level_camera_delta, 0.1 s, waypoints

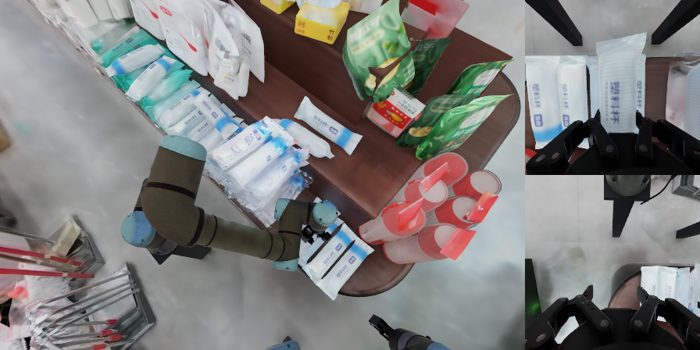R 346 947 -183, 0 100 0, -71 0 70, 88. L 160 1080 171, 0 100 0, -70 0 71, 66. Camera 1188, -4 93 36, 100 5 0

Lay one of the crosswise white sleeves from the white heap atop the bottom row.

R500499499501500500500 L500502500500500500505
